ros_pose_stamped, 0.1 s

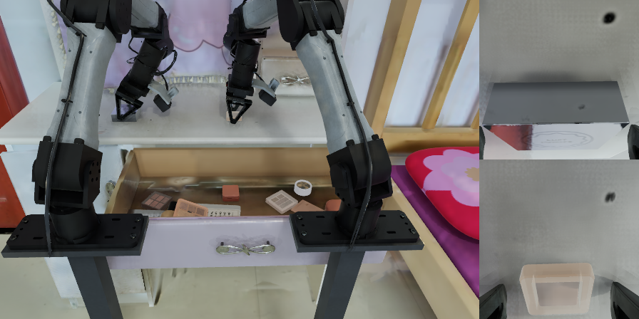R 431 -38 16, -1 18 -98, -100 2 1, 73. L 437 250 28, 0 50 -87, -100 1 0, 97. Camera -411 -3 413, 84 -5 -55, -5 -100 3
right_pose: {position: {x: 0.4309, y: -0.0385, z: 0.0155}, orientation: {x: -0.697, y: 0.712, z: 0.068, w: 0.062}}
right_gripper: {position: 0.0730}
left_pose: {position: {x: 0.4369, y: 0.2502, z: 0.0281}, orientation: {x: -0.681, y: 0.686, z: 0.184, w: 0.182}}
left_gripper: {position: 0.0967}

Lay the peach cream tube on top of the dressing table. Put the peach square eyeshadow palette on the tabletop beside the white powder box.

right_pose: {position: {x: 0.4283, y: -0.0392, z: 0.0445}, orientation: {x: -0.699, y: 0.709, z: 0.071, w: 0.061}}
right_gripper: {position: 0.0736}
left_pose: {position: {x: 0.4342, y: 0.2491, z: 0.0495}, orientation: {x: -0.683, y: 0.684, z: 0.183, w: 0.180}}
